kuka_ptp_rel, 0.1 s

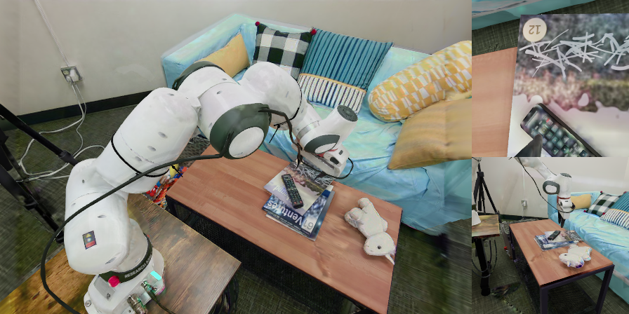R joints -32 44 8 -92 9 135 19, 621 -264 585, 2 15 -99, -14 -98 -15, 79. Camera -65 -383 1369, 57 37 -73, 56 -83 1

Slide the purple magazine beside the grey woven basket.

PTP_REL {A1 -0.31, A2 1.74, A3 -0.27, A4 2.86, A5 -0.25, A6 -1.38, A7 -0.26}
GRIP(79.5)
